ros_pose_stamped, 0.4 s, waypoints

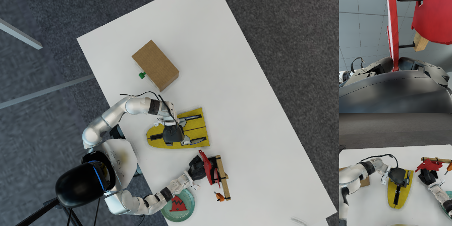R 369 -166 116, 36 49 79, 93 -21 -29, 6, tips -20 75 119, -21 96 120, -53 48 55. L 287 6 69, -1 0 -100, -55 -83 1, 16, tips 23 70 120, 27 103 117, 58 47 55. Camera 298 64 1049, 2 4 -100, 92 -40 0
right_pose: {position: {x: 0.3693, y: -0.1655, z: 0.1157}, orientation: {x: -0.314, y: -0.071, z: -0.713, w: 0.623}}
right_gripper: {position: 0.0057}
right_thumb: {thumb_x: -0.0204, thumb_y: 0.0752, thumb_z: 0.1189}
right_index: {index_x: -0.0206, index_y: 0.0963, index_z: 0.1197}
right_middle: {middle_x: -0.0534, middle_y: 0.0476, middle_z: 0.0549}
left_pose: {position: {x: 0.2868, y: 0.0059, z: 0.0686}, orientation: {x: 0.957, y: -0.289, z: -0.006, w: 0.003}}
left_gripper: {position: 0.0160}
left_thumb: {thumb_x: 0.0227, thumb_y: 0.0698, thumb_z: 0.1198}
left_index: {index_x: 0.0272, index_y: 0.1029, index_z: 0.1172}
left_middle: {middle_x: 0.0580, middle_y: 0.0470, middle_z: 0.0554}

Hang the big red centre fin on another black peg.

right_pose: {position: {x: 0.3780, y: -0.1646, z: 0.1168}, orientation: {x: -0.310, y: -0.070, z: -0.712, w: 0.626}}
right_gripper: {position: 0.0000}
right_thumb: {thumb_x: -0.0204, thumb_y: 0.0754, thumb_z: 0.1188}
right_index: {index_x: -0.0208, index_y: 0.0967, index_z: 0.1199}
right_middle: {middle_x: -0.0534, middle_y: 0.0476, middle_z: 0.0548}
left_pose: {position: {x: 0.2868, y: 0.0058, z: 0.0684}, orientation: {x: 0.957, y: -0.289, z: -0.005, w: 0.003}}
left_gripper: {position: 0.0000}
left_thumb: {thumb_x: 0.0227, thumb_y: 0.0699, thumb_z: 0.1197}
left_index: {index_x: 0.0274, index_y: 0.1034, index_z: 0.1173}
left_middle: {middle_x: 0.0580, middle_y: 0.0470, middle_z: 0.0553}
